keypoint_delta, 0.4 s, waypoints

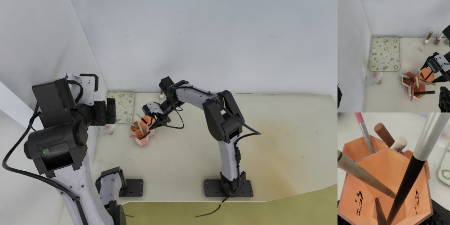R -71 762 406, -71 59 -39, -49 -2 87, 54. L -200 462 310, 0 63 78, 100 1 -1, 94. Camera 856, 2 85 52, 100 -3 0

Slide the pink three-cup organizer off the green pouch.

R511506493481494528520498457 L500500500505500500495500500
